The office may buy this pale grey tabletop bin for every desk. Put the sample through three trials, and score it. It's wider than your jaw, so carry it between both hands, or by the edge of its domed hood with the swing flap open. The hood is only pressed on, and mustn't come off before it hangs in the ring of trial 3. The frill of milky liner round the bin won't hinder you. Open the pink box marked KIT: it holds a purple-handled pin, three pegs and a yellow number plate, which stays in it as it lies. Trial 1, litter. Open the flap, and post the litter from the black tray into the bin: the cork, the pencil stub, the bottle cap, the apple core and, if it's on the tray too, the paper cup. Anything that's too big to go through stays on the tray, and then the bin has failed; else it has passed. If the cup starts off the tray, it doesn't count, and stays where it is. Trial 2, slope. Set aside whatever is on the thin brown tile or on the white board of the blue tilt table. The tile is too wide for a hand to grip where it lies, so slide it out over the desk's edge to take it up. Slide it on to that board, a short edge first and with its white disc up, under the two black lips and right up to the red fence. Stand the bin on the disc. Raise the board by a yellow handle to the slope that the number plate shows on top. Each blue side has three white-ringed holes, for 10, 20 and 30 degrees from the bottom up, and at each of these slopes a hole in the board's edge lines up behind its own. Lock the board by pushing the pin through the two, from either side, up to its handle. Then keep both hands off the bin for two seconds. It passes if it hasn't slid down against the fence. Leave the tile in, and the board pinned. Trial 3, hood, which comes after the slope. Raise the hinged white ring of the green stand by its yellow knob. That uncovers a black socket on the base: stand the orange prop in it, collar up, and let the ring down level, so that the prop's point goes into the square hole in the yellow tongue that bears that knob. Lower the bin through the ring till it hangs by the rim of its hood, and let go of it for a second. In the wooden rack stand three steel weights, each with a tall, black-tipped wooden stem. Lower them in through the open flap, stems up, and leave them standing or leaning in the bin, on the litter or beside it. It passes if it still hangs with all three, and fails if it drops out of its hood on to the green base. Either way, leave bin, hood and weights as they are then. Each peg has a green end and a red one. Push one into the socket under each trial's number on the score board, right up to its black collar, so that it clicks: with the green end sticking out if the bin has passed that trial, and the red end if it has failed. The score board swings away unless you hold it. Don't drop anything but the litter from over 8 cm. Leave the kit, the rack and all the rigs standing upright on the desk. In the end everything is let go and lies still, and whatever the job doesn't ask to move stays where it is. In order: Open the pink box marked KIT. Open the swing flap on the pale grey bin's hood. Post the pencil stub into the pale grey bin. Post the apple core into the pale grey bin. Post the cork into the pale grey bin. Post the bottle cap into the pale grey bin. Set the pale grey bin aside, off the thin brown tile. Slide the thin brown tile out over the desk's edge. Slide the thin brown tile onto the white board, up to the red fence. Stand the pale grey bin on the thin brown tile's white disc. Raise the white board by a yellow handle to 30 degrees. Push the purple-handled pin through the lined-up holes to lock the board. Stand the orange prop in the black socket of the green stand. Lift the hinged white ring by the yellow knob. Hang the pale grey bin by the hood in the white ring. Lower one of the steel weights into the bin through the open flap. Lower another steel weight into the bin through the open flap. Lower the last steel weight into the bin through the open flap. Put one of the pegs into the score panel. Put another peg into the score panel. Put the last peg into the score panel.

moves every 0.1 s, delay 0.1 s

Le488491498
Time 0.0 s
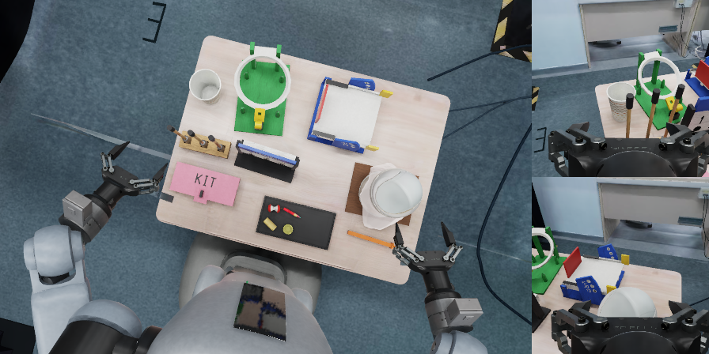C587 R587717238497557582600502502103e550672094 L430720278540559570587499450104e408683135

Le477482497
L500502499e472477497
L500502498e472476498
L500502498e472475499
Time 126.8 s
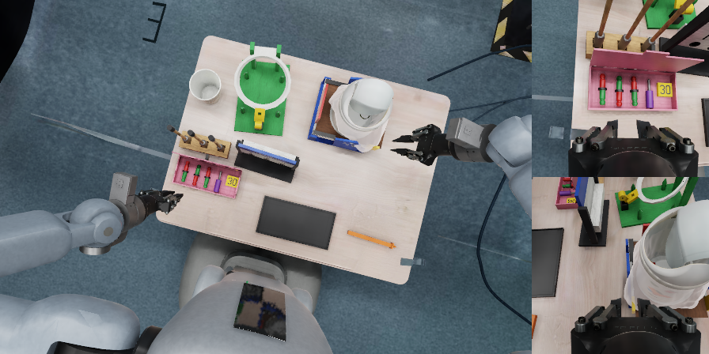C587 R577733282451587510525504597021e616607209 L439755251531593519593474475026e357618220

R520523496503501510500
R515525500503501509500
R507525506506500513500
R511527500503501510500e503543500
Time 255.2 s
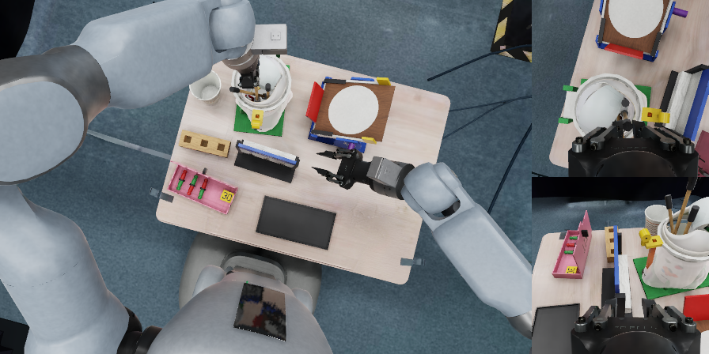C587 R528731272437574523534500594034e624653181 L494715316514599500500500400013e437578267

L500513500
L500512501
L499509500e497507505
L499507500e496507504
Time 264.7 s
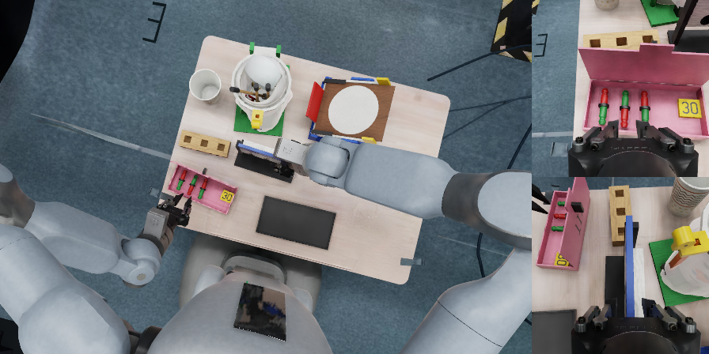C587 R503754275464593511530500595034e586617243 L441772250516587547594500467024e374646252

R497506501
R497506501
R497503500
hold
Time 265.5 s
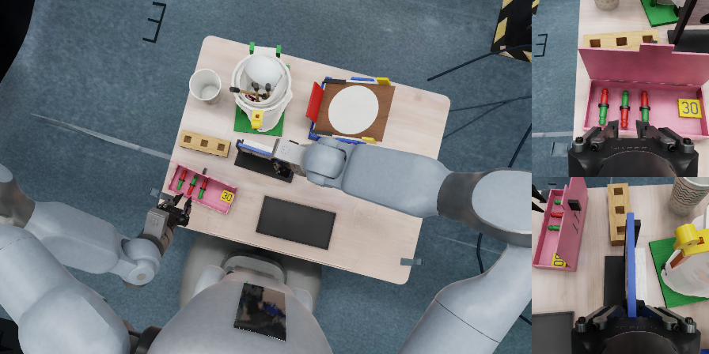C587 R502756276465593512530499595008e586620244 L441772250516587547594500467024e374646252

R500499500500500500493
R500499500500500501493
R499500500
R499502500
hold
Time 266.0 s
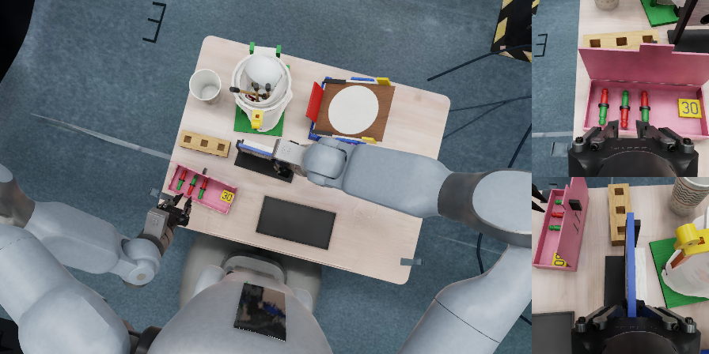C587 R502756276464593512530500595008e586620244 L441772250516587547594500467024e374646252

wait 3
L500505503500501500500
L499510506500503500500
L499513508500503500500e496503494
L499513508500503500500e495505493
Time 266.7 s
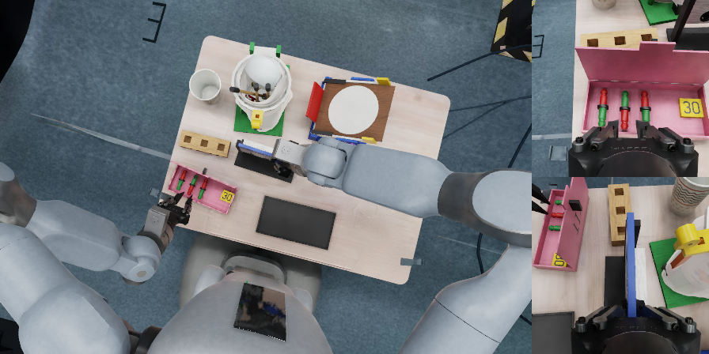C587 R502756276464593512530500595008e586620244 L442775251518587547593500464024e375646252

L499509505
L500507505
L501507503
L501507504e499506496
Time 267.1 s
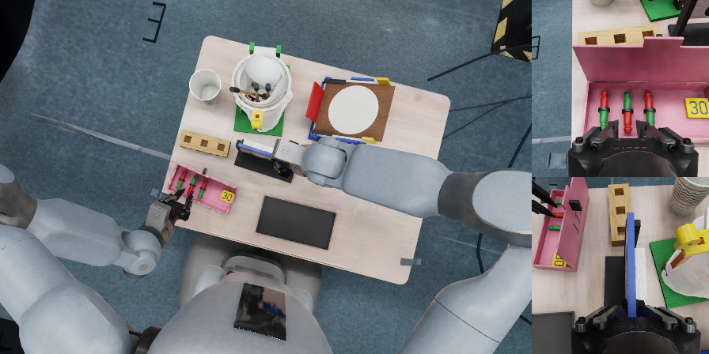C587 R502756276464593512530500595008e586620244 L442778253519587546593500462024e374648251

L500505502e496505494
L500504502
L501504502
L502505502
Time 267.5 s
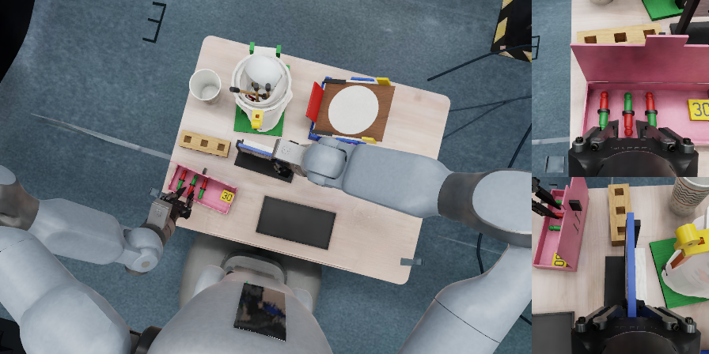C587 R502756276464593512530500595008e586620244 L442780254519587546593500462024e374649250

L501506502
L501504501500500500476e498504497
L500501501500499500476e497502495
L499500500500499500485
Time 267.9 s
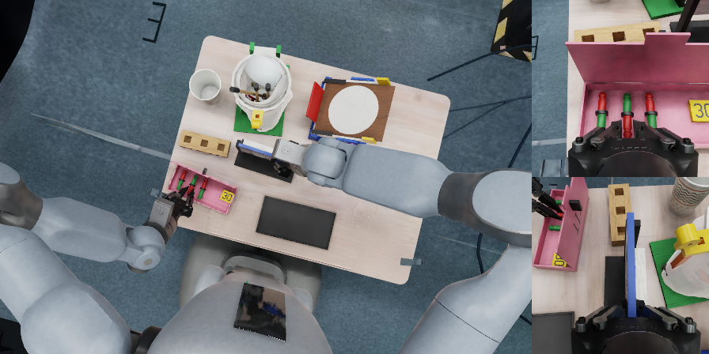C587 R502756276464593512530500595008e586620244 L443782255519586547592500462013e374651250

L499500500500500500490
L499500499500500500490
L499500499500500500490
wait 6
L500491500
L500483500
L508475495496499498490
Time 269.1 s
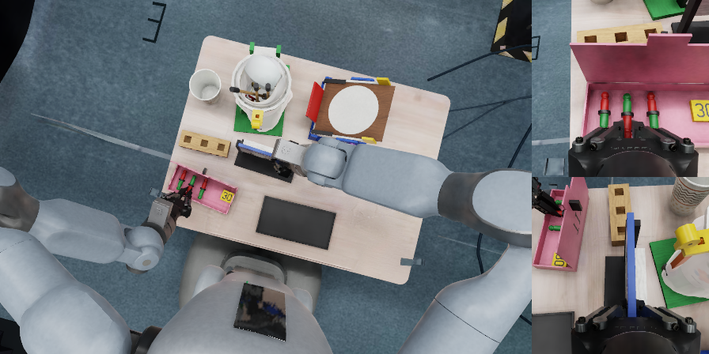C587 R502756276464593512530500595008e586620244 L441779255518587547593501462011e372648247

L514472490492499496490
L524476484488499493490e483481480
L529481480486499493490e488488484
L524487487490499494490
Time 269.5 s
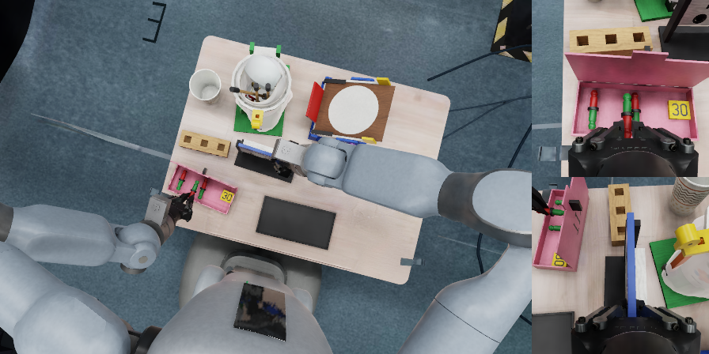C587 R502756276464593512530500595008e586620244 L447772249522591535593491464011e367642242

L525487488491499494490
L526488483489498494490
L529486485490498494490
L529486486492498495490
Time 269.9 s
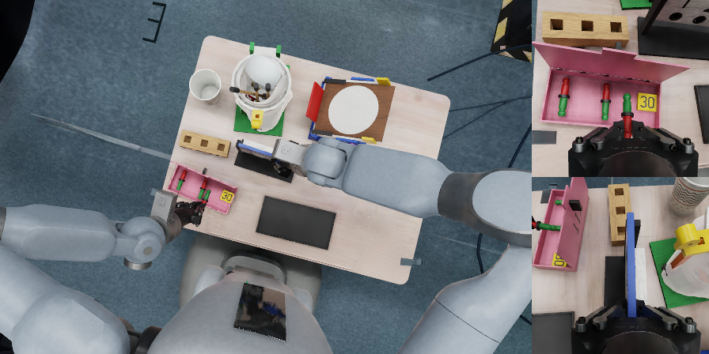C587 R502756276464593512530500595008e586620244 L456767243529594521593479469011e366640241

L533485487493498494490
L535484486492498494490e505508506
L522490493495499496490e502506501
L523490499498499496490
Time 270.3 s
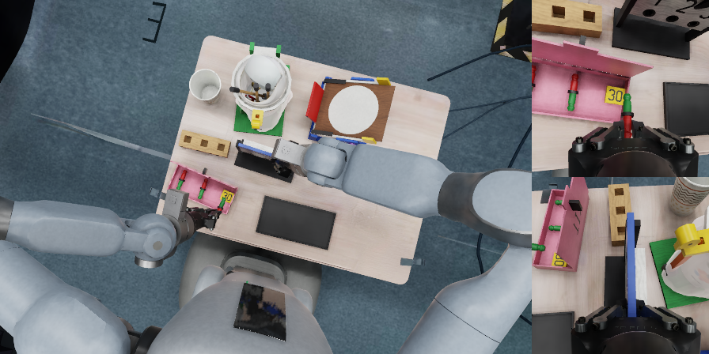C587 R502756276464593512530500595008e586620244 L468762238535593512592468475011e368642245

L530489502498498496490
L537485505498498494490
L534489512500498495490
L532494521503498495490
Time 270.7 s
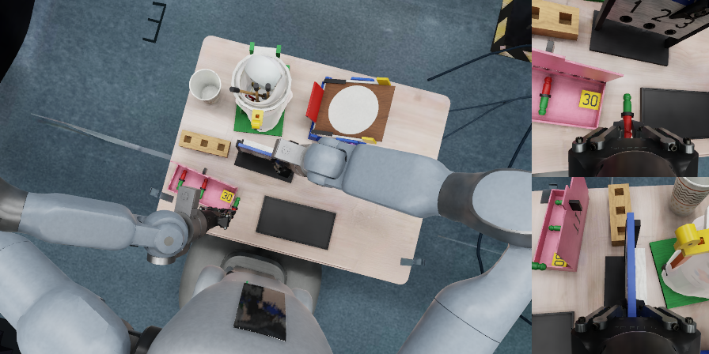C587 R502756276464593512530500595008e586620244 L479758239540591510590463479011e372645249

L531497525505498495490e514516511
L517499515503499498490e506512503
L517505513504499498490
L523511518507498497490
